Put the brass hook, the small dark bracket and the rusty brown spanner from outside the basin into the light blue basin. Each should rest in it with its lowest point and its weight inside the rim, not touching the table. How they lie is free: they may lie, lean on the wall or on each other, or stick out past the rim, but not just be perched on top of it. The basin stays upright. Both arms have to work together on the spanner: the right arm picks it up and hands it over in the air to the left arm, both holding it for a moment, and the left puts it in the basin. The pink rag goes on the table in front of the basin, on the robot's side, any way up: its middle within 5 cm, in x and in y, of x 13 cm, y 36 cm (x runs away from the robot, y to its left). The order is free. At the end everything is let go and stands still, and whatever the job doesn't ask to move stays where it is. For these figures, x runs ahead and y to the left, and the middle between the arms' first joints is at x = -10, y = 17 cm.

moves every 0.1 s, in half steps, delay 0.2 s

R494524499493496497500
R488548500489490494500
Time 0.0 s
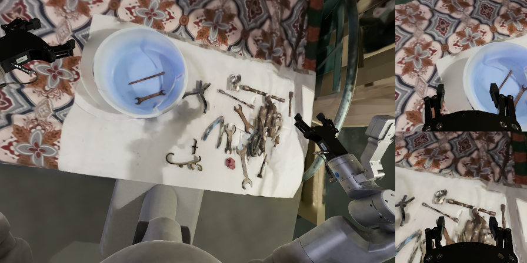C578 R606610266496559581600498506070e568603154 L443610307536559573588503453070e422602186

R478582500480482490494
R471606498473478487494
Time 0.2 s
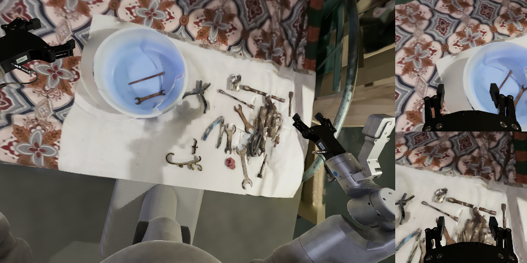C578 R606613266496561579600497508070e568603154 L443610307536559573588503453070e422602186

R467616497469476488492
R469620498469476488495e550486504
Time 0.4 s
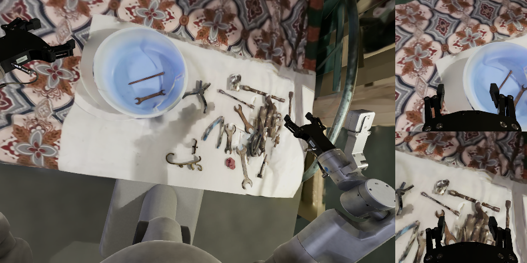C578 R603621267493567574599494515067e571603153 L443610307536559573588503453070e422602186

R470614502469474486500e553484518
R472612502469474486500
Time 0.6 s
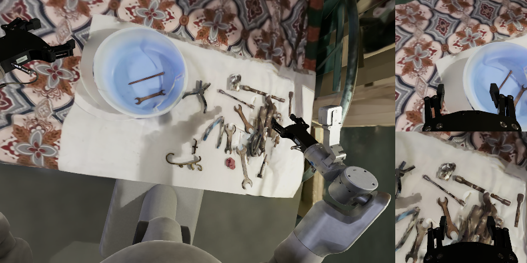C578 R600634266490575565597492524063e575602153 L443610307536559573588503453070e422602186

R470608504469476488500
R473604506471476487500
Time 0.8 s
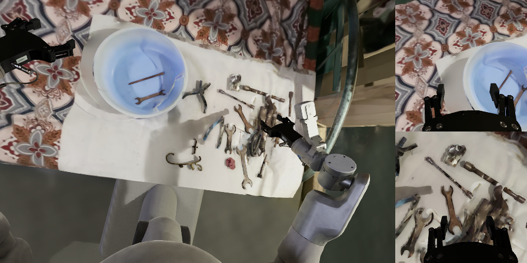C578 R597643266489581558595491531061e579601154 L443610307536559573588503453070e422602186

R479580506478480490500
R485560507482486491500
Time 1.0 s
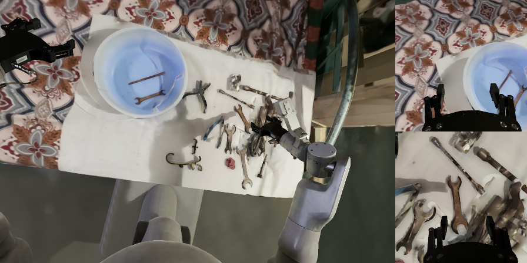C578 R593658265488589544590491542061e582600160 L443610307536559573588503453070e422602186

R491528508491492496500
R493504507e510494510
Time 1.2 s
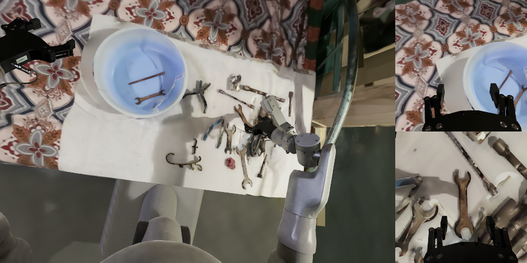C578 R592664265488592538587491548061e582599163 L443610307536559573588503453070e422602186

R501496504
R506498501
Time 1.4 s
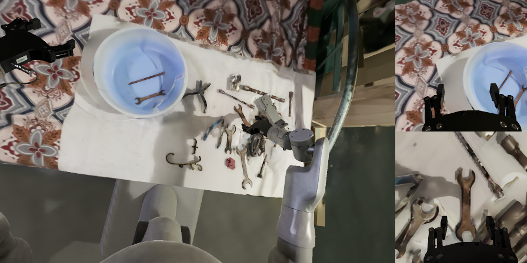C578 R591668266489594534586492551061e583599167 L443610307536559573588503453070e422602186

R503498504
R501498504
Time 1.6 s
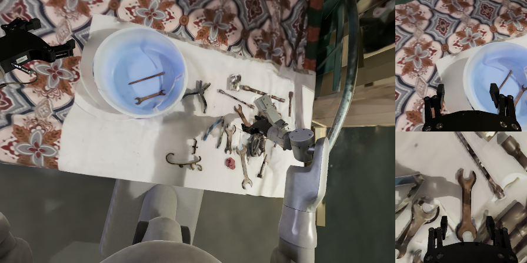C578 R591668266489593534586492551061e584598166 L443610307536559573588503453070e422602186

R501498504
hold
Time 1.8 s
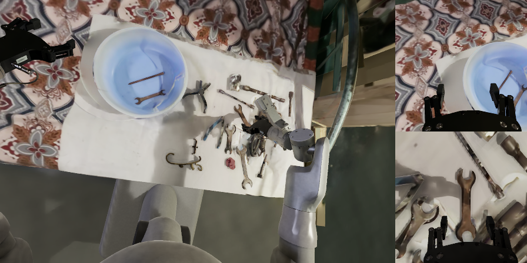C578 R591668266489593534586492551061e584598166 L443610307536559573588503453070e422602186

hold
hold
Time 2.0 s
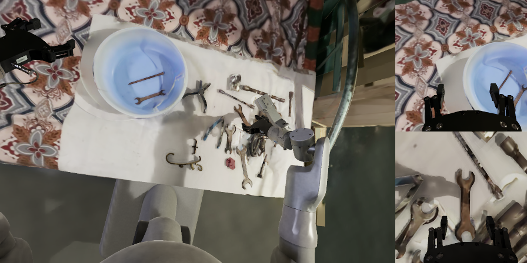C578 R591668266489593534586492551061e584598167 L443610307536559573588503453070e422602186

hold
R498516513490502502489
R495532524483504506489
R495540524487502505493
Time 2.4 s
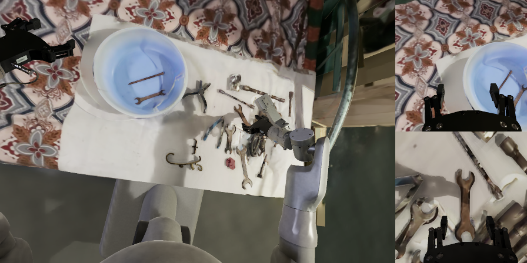C578 R591669266489594533586493551059e584598168 L443610307536559573588503453070e422602186

R498548511491500504500
R498538500495500503500
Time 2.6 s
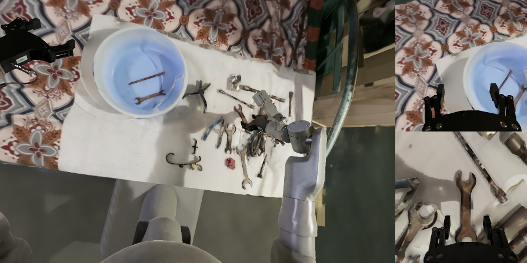C578 R590673269487595527586497550051e584597174 L443610307536559573588503453070e422602186

R498522502
R498510502500500500460
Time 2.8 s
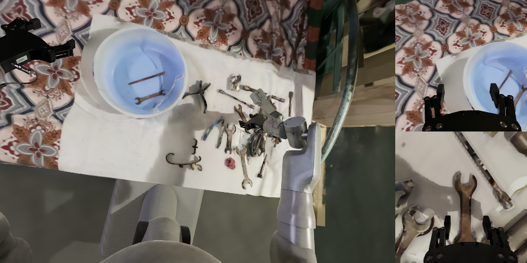C578 R590678269486596524586499550051e583596178 L443610307536559573588503453070e422602186

R498502500500500500460
R500500500500500500461
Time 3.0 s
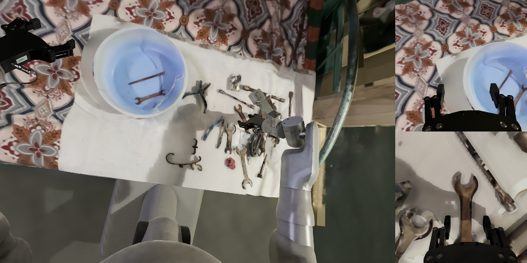C578 R590679269486596524586500550045e582596179 L443610307536559573588503453070e422602186

R500500500500500500462
R500500500500500500462
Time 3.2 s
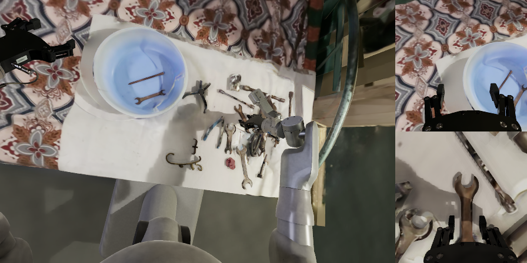C578 R590679269486596524586500550039e582596179 L443610307536559573588503453070e422602186

R500500500500500500462
R500498500
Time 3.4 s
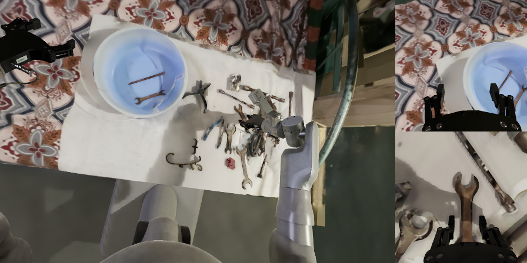C578 R590679269486596524586500550039e582596179 L443610307536559573588503453070e422602186

R500494500
R500496500
R500498498
hold
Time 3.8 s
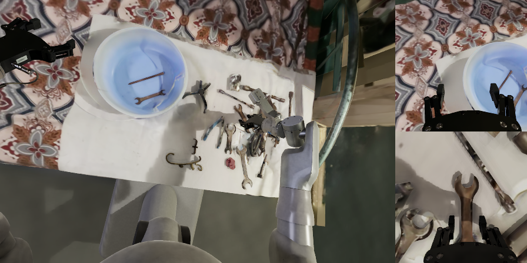C578 R590679270486596524587500550039e582596179 L443610307536559573588503453070e422602186

hold
R501504496
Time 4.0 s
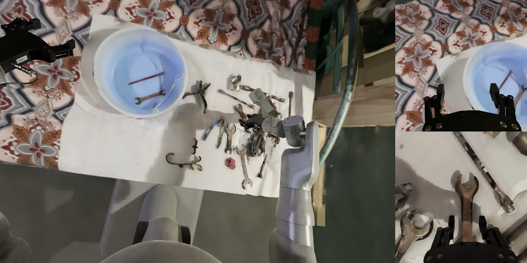C578 R590678270486596524587500550039e582596179 L443610307536559573588503453070e422602186

R501504496
R501502496
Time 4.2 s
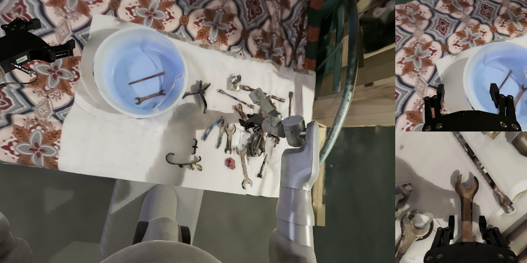C578 R590678270486596525586500550039e582596179 L443610307536559573588503453070e422602186

R501502496
hold
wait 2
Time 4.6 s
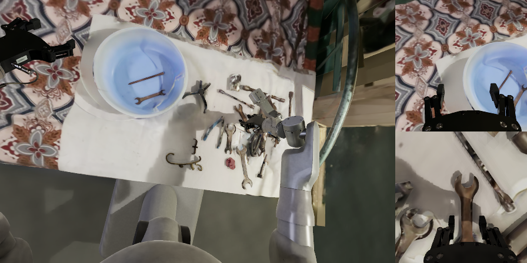C578 R590679269486596524587500550039e582596179 L443610307536559573588503453070e422602186

hold
R491472504508500500490
R483446506517500503490
R473432506524500520490
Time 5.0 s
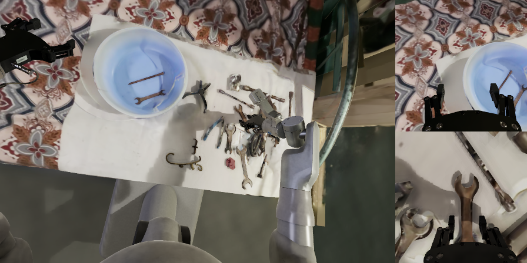C578 R590679269486596524587500550039e582596179 L443610307536559573588503453070e422602186

R468430504529500535490
R468428504531500541490 L527508484491506487500
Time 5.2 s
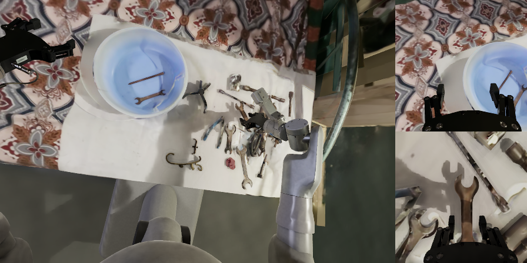C578 R587671271483593532586499550039e582598173 L443610307536559573588503453070e422602186

R464432503529500543490 L554518467484514473500
R450436504520502547490 L575524456478518462500
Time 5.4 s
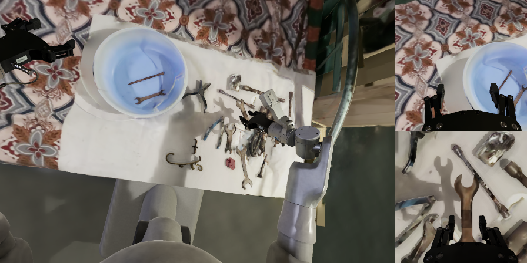C578 R583663272470585542586505551039e582599168 L444611306538559572588501453070e422602186

R437440502512504551490e499502486 L582530449475518458500
R427446504504502552490e503500495 L585530448475520456500
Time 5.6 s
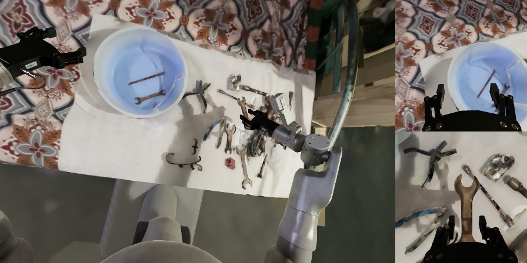C578 R579656272457575550584514552039e581599165 L451612302549558565584488448070e423603186

R430458498496500550490 L587532446473520456500
R421458504492500551490 L587532446473520456495
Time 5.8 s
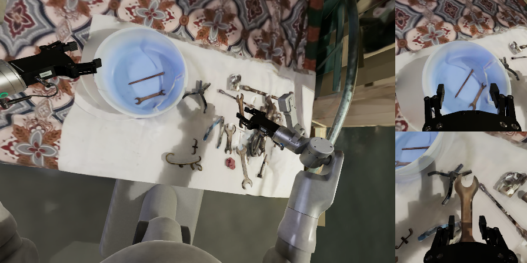C578 R571650273443563553581528552039e580600164 L460615297562554556577470443070e424603185

R418454510492502551490 L589530445473520456495
R416454509490502553490e491502516 L587532448473520456495e500500498
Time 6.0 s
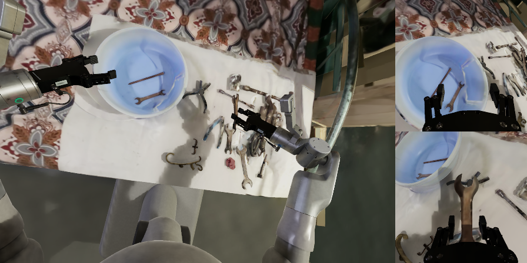C578 R566647272435556552576540552039e580600164 L466617293571550549569458442070e426604185

R416456509490500553490e495500513 L589530447473522456500e492498502
R421464504487498547490 L583538445474522460500
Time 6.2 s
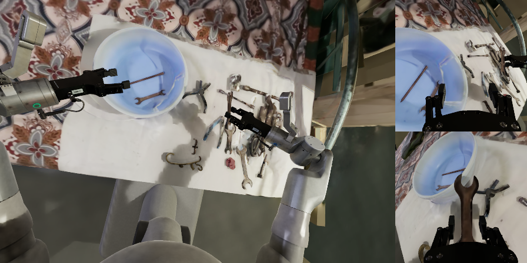C578 R555641272424541550564559549039e577601166 L478620286585539536553438442065e428604185

R416458507488498551490 L587530446473522458500
R414454507490500553490 L589528447473522456500
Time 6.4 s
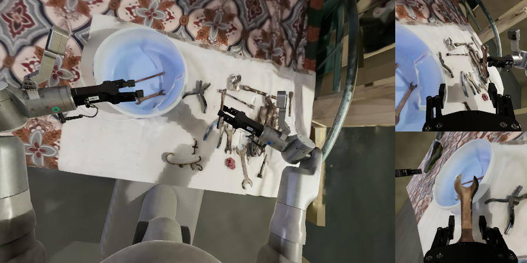C578 R547638272418529549552572546039e576601167 L487623280592528526538426445064e428604185

R416454509490500553490e468506513 L590526449475520456500e508500529
R424460505489500549490e477504509 L580524453476518462500e503498534
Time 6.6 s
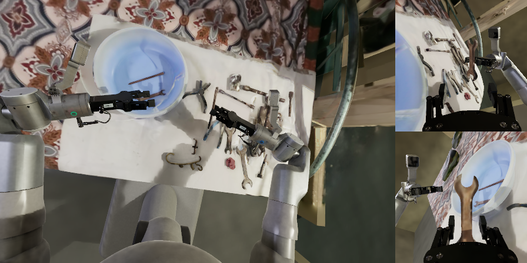C578 R538634272413515547538582543039e572602169 L496626274598515516521416450064e430604186

R431474502489498539490 L567532456478518470500
R460482502494498522490 L538514478488510482500
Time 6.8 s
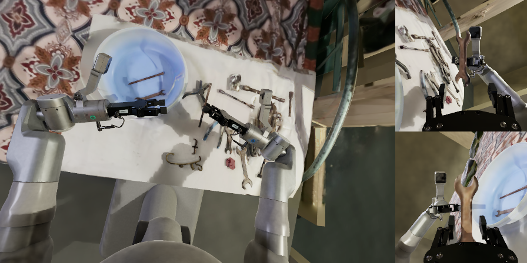C578 R530629273412500547521589540039e568602170 L505628269600500509504410457064e431605189

R484492501498500509490 L515504495497504495500
R500496502
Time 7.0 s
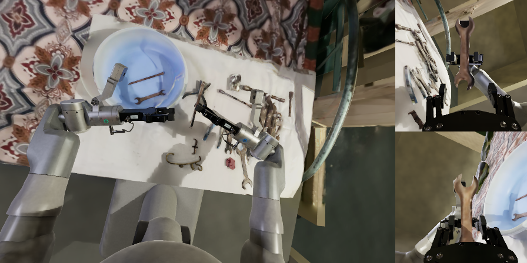C578 R525627273412493547512592537039e566603171 L509630266600492504494408462064e432605192

hold
hold
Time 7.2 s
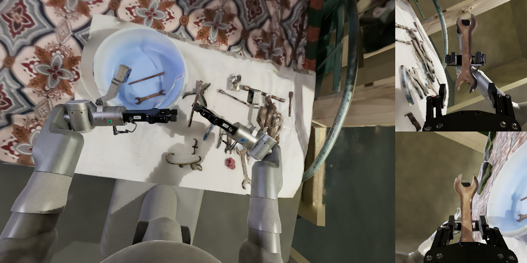C578 R523627273412490547509593536039e565603171 L511630265599490503491407464064e433605193

hold
hold
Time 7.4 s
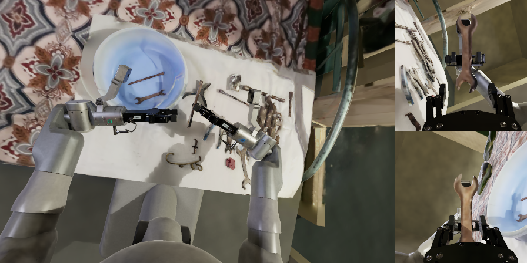C578 R523626273412490547509593536039e565603171 L511630265599490503491407464064e433605193

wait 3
Re500500502 L500500500500500500492e494498501
L524498499500500500492
Re500500502 L522500500500500502495e496500503
L538492496
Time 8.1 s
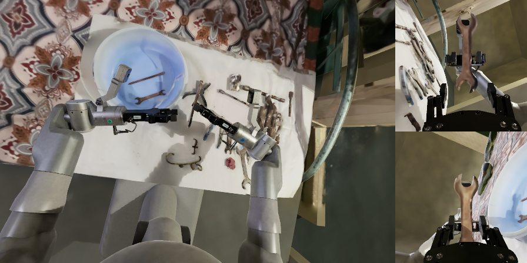C578 R523626273413490547509593536039e565603171 L512631265599490503492407464060e433604193

Re500500502 L524496497500500500495e493498504
L538490494500500498495
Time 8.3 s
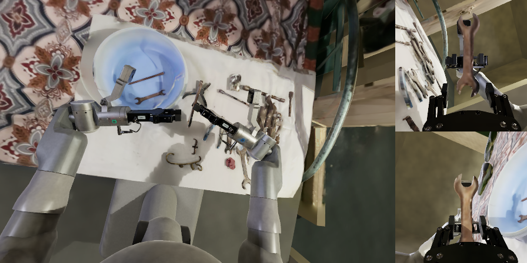C578 R523626273413490547509593536039e565603171 L515631265599490503492407464057e433604193

Re500500502 L522498496e493498505
L536490497
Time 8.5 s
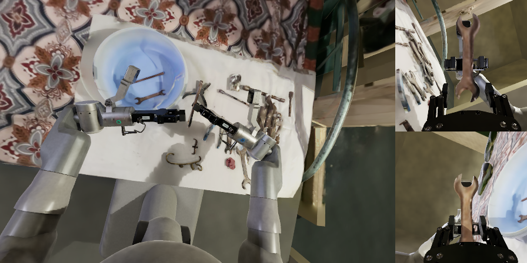C578 R523626273413490547509593536039e565603171 L518630265599490503492407464054e433604194

L524498497502502500460
L516494497502502498460
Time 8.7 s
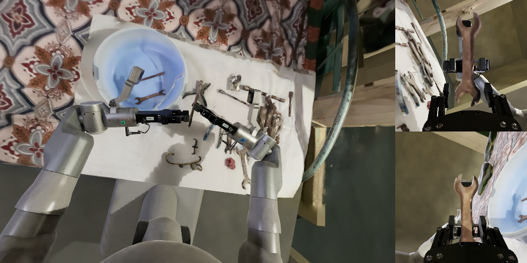C578 R523626273413490547509593536039e565603171 L521630265599490503492407464053e433604194

L502500500500500500460
L502500500500500500460
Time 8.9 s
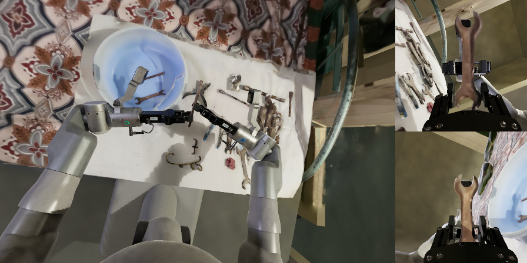C578 R523626273413490547509593536039e565603171 L523629264599490503491407463041e434604194

L502500500500500500460
L502500500500500500460
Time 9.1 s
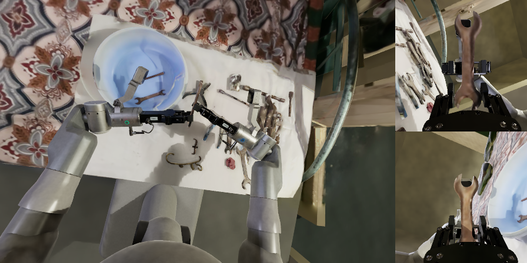C578 R523626273413490547509593536039e565603171 L523629264599490502491407463041e434604195

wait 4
R498500500500500500514
R498500500500500500514
R498500500500500500512
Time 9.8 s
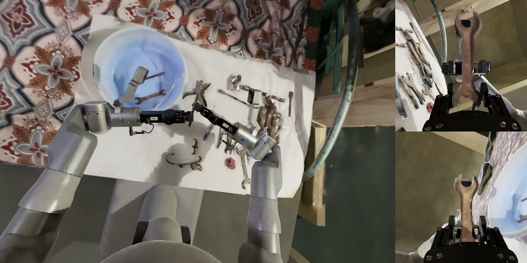C578 R524626273413490548509593536039e565603171 L523629264599490503491407463041e434604195

L498496502
L498496502
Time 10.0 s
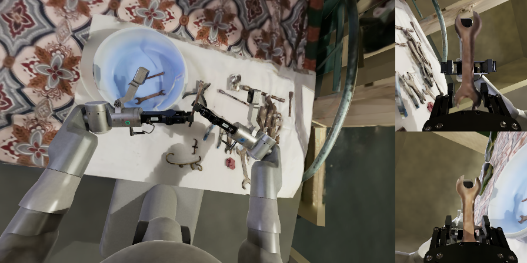C578 R523626273413489547508593536049e565603171 L523630264599490502492407463041e434604195

L498496502
hold
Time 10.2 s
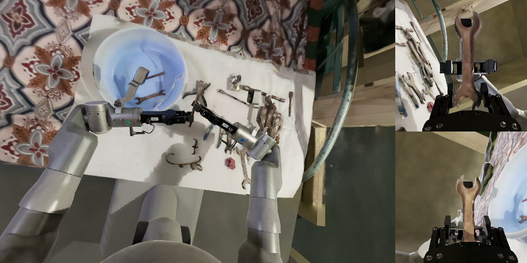C578 R523626273413489547508593536051e565603171 L523629264599490502492407463041e434604195

R526504487 L470504502503500504490
R550508474502500498500 L444508503505500505490
R576518452500502480500 L430524516519504523490
R587522438498506462500e570490412 L434536526530506537490e429476531
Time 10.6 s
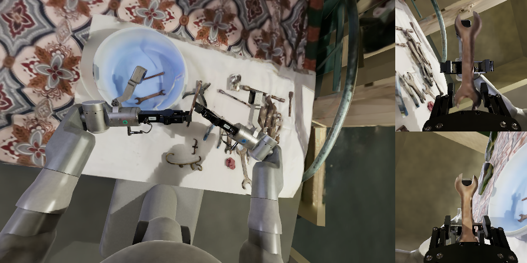C578 R526626272412489547508593537051e567603169 L520629264600490502492408462041e432604195

R587526427496508452505e571484394 L442530534537508542490e428470539
R576530421496504448505 L447532531537510542490
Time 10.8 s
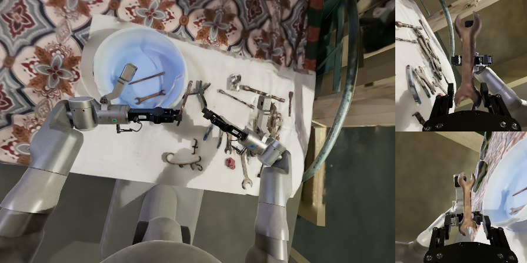C578 R534627267413497549517591537051e571602164 L513633266600500500500410456041e426602196

R573526426498506447505 L449528533537510540490
R574524430500508447500 L449530533537508540490
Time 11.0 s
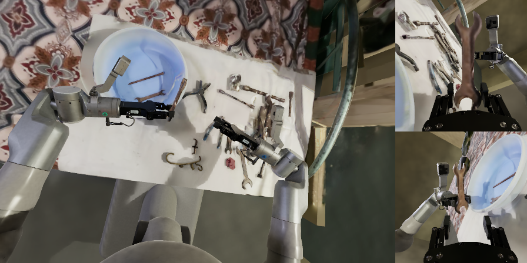C578 R543630260415514551535587535053e578601153 L507636269599515498512418444041e419600200

R573524428498508449500 L449528533537508542490
R573524428498506449500 L449528533537508540490
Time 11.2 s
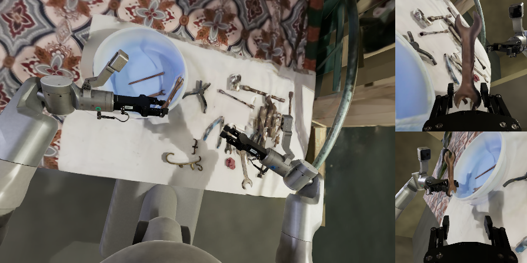C578 R550633253421530553552579533056e581598144 L502640273596529498521428434041e415597202

R573524428498506447500 L449528533537510540490
R573522428498506447500 L449530533535510540490e462472516
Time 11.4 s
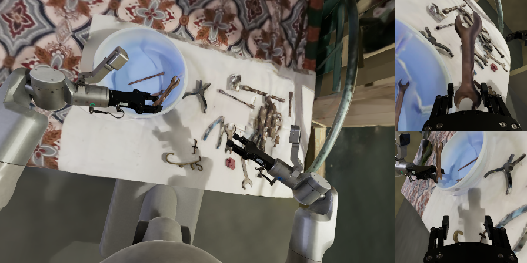C578 R558635247429544555566568531057e583595135 L497643276590543500529441425041e411595204

R573522428496508450506 L451528532535510540490
R573522428496508450506 L447530533535510542490
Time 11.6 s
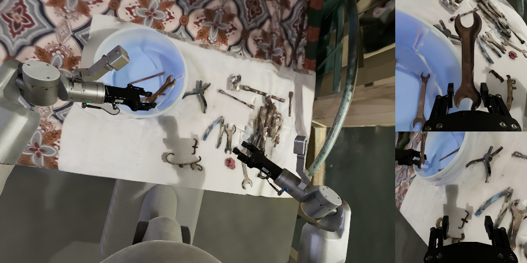C578 R566638240440557556579554529057e584591127 L492646279583555504534455417041e408593205

R571522429498506449506 L449534533533510542490
R571522429498506447500 L450538535531510545490
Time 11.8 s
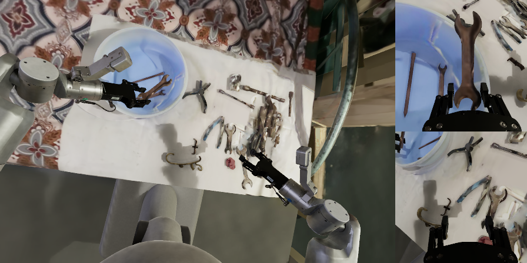C578 R574640233454568558589538526060e584587120 L487650283574567509536472411041e405590207

R562520434497506456500 L449548533522512547490
R551516441497506464500 L449554533514512548490
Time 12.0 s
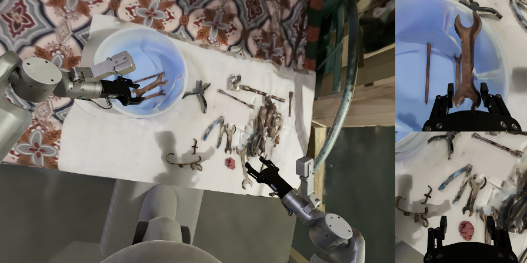C578 R580641228465574558594525524063e583583114 L482653286566574514537484408041e403589208

R528510466498504480500 L453566532497512547490
R504504487 L464574526481510547490
